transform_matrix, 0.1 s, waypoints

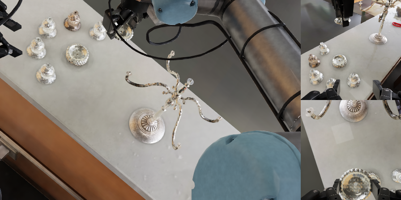R 573 -95 164, 0 0 -100, -72 69 0, 61. L 447 122 161, 24 -67 -71, -94 -34 0, 63. Camera 0 -1 847, 50 -25 -83, 15 -92 36
right matrix: -0.692 -0.722 0.003 0.573 -0.722 0.692 0.001 -0.095 -0.003 -0.001 -1.000 0.164; gripper: 0.061
left matrix: 0.238 -0.941 0.241 0.447 -0.665 -0.339 -0.665 0.122 0.708 -0.002 -0.706 0.161; gripper: 0.063

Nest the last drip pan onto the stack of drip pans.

right matrix: -0.692 -0.722 0.001 0.567 -0.722 0.692 -0.004 -0.025 0.002 -0.003 -1.000 0.064; gripper: 0.021
left matrix: 0.229 -0.943 0.242 0.447 -0.665 -0.333 -0.668 0.122 0.711 -0.008 -0.704 0.161; gripper: 0.062
